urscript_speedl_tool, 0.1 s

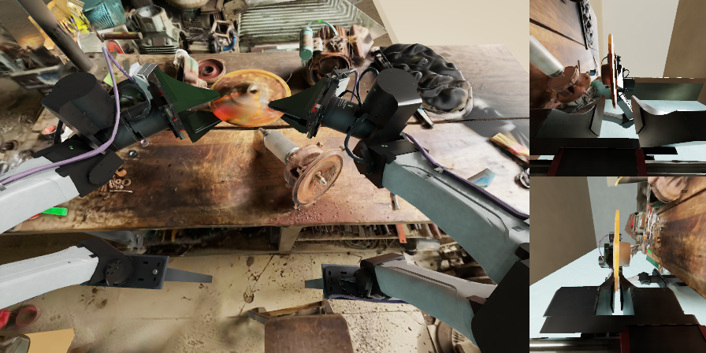R 18 316 310, -89 -1 46, -4 100 -5, 6. L -100 306 301, 85 2 53, 1 -100 2, 51. Camera 613, -2 89 45, 100 2 0

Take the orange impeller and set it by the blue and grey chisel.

speedl(in_tool([0.000, 0.000, 0.000, 0.00, 0.00, 0.00]), a=5) # right
rq_move(255) # right
speedl(in_tool([0.051, -0.012, -0.199, 0.34, 0.22, 0.29]), a=5) # left
rq_move(102) # left
